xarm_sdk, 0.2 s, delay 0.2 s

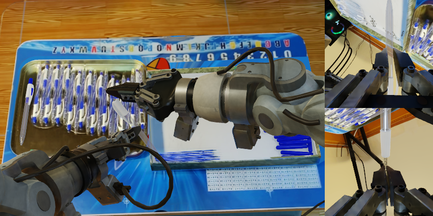R 565 62 176, 29 89 -34, -90 37 21, 3. L 526 25 109, 68 -50 -53, 10 79 -61, 9. Camera 88 -18 916, 51 0 -86, -1 -100 0
right.set_servo_cartesian([564.7, 61.6, 176.2, 147.9, 66.3, -142.3])
right.set_gripper_position(28)
left.set_servo_cartesian([526.4, 25.0, 109.4, -131.4, 36.1, -153.5])
left.set_gripper_position(75)

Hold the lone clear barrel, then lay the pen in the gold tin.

right.set_servo_cartesian([559.8, 54.1, 167.5, 147.7, 66.1, -142.5])
right.set_gripper_position(0)
left.set_servo_cartesian([526.4, 24.9, 109.5, -131.4, 36.0, -153.4])
left.set_gripper_position(0)
